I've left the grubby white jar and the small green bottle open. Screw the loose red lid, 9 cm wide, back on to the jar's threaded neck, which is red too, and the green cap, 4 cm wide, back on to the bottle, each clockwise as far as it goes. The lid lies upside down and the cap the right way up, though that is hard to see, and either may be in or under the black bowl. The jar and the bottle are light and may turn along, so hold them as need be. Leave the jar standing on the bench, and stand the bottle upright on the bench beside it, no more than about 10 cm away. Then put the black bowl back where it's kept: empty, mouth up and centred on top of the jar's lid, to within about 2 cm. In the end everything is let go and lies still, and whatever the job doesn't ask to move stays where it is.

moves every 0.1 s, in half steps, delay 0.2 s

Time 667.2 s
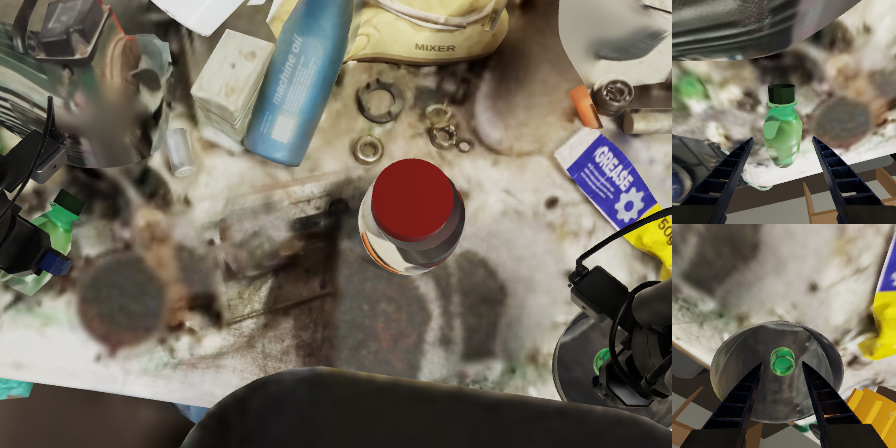C576 R583727265501600500574499567057e617610234 L414723298502600502587499452085e385605261

R502508500 L498508498
R502508498 L498508498
R502510500 L498512500
R502512498 L500514500
R500508500 L498508498
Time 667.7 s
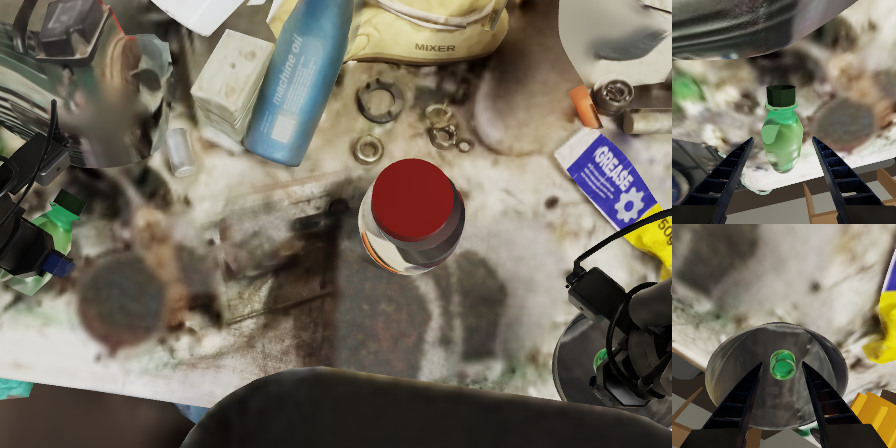C576 R583729265500600500574499567057e617612235 L414726298502600502588499452085e386607262

R500506500 L498508498
R502508500 L498512500
R502508500 L498512500
R502506498498500500494 L498506498500500500494
R502504500498500500494 L498502498502500500494
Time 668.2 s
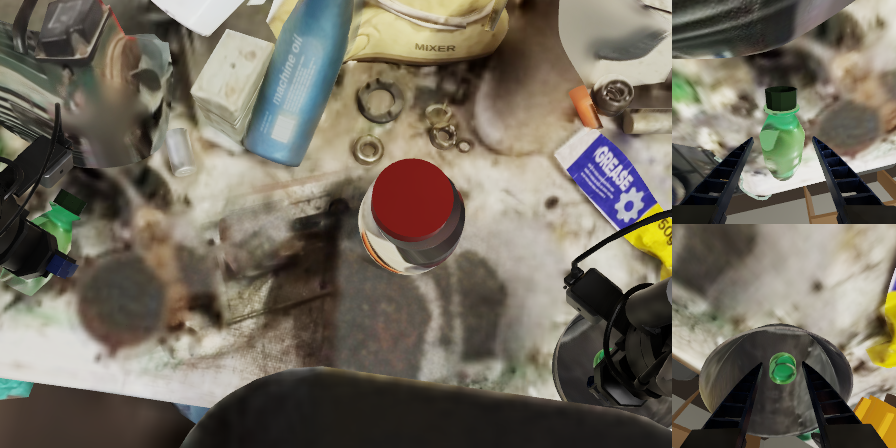C576 R583731265500600500574500567056e616613235 L414728298502600502588499452083e386609262

R502502500500500500489 L498502498500500500489
R500500500500500500489 L498502498500500500489
R502500498500500500489 L498500500500500500489
R500500498500500500489 L500500500500500500489
R500500500500500500489 L500500500500500500489
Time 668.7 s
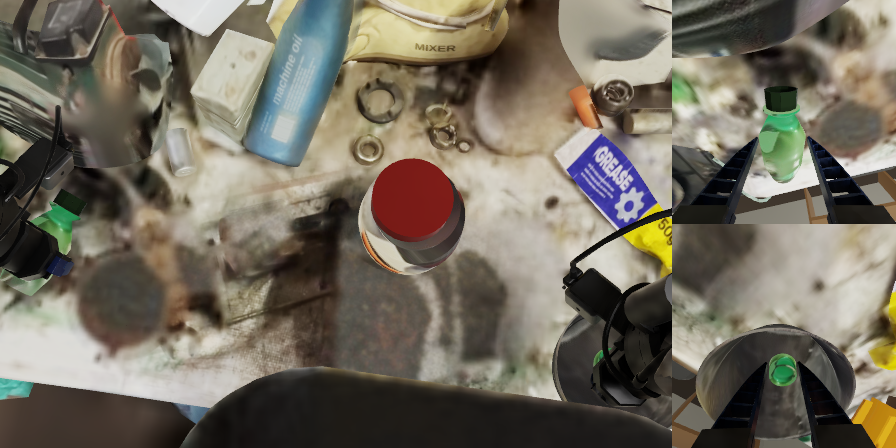C576 R583731265501600500574500567041e616614235 L414729298502600503587500451067e386609262

R500500500500500500494 L500500500500500500489
R500500500500500500494 L500500500500500500489
R500500500500500500494 L500500500500500500489
R500500500500500500504 L500500500500500500494
L500500500500500500494
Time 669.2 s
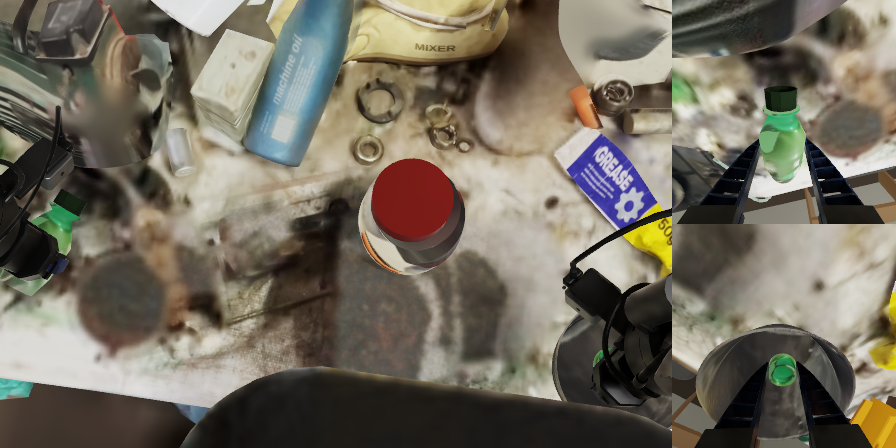C576 R583731265500600500574500567040e616613235 L414729298502600503587500452057e386609262

L500500500500500500494
L500500500500500500504
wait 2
R500478500500500500490 L496472491500500500490
R500458500 L491444480
R497428506 L539448476506510479490
R493410505 L592464476514520458490
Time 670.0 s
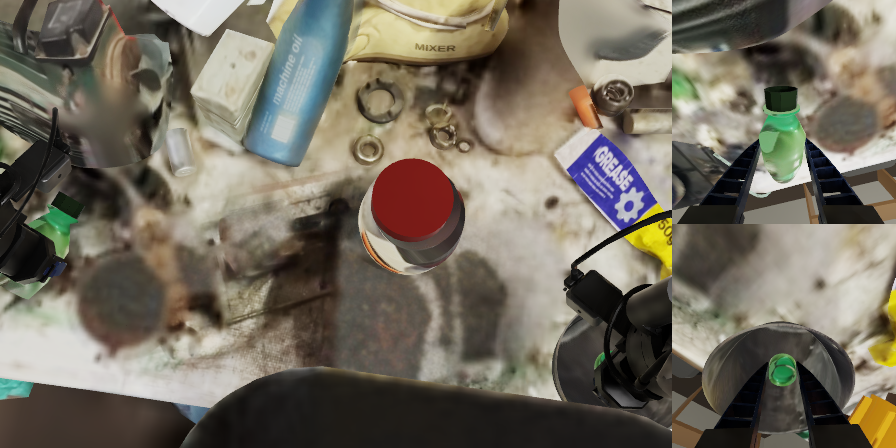C576 R583728264500600499574500567040e617611235 L413723295502600502587499451057e385606260

R469410515 L615484470515524452490
R448418519 L617496470513524450490
R425430523 L623500471519520451490
R414440525 L620502475525514454490
R404450525 L623498473536504458490e496566467
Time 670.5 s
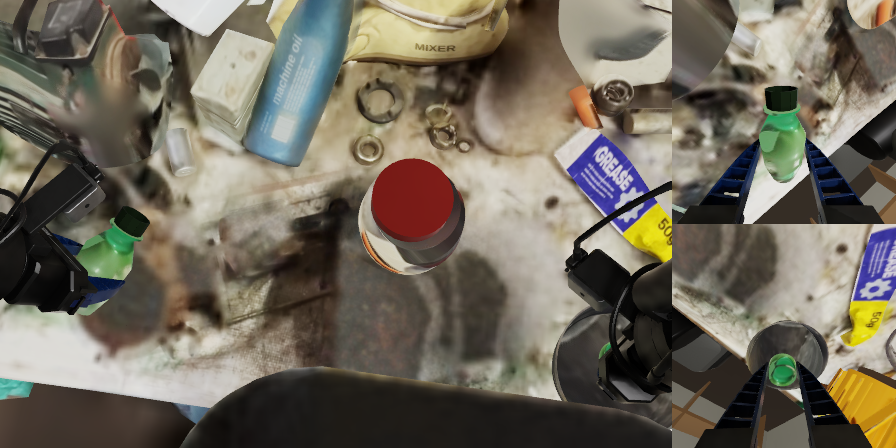C576 R572706267501600499575500566040e617603238 L445718289549586514566474430057e382606254

R404456525 L613494482540494460490e500572465
R442474516 L575496479527496476490
R438480517502494502490 L570498486532488481490
R420478516500494500490 L595490491548482472490
R394476524502492502490 L612492473549482466490
